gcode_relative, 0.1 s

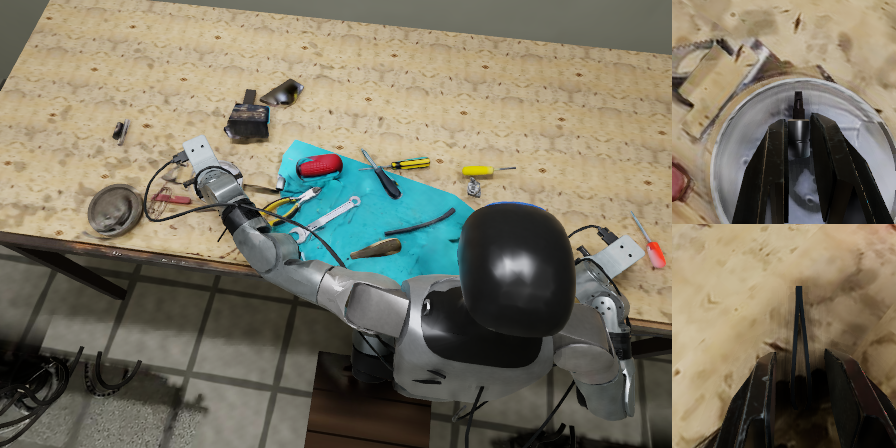R 194 -311 10, 46 -53 -71, -75 -66 1, 25. L 290 512 21, 56 41 -72, 59 -81 0, 11. Camera -138 174 860, 38 5 -92, 14 -99 0

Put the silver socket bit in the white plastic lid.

T1 G91 G1 X0.0 Y-0.1 Z0.3 A0.0 B0.0 C0.0 S23.6
T2 G91 G1 X0.0 Y0.0 Z0.0 A0.0 B0.0 C0.0 S0.0
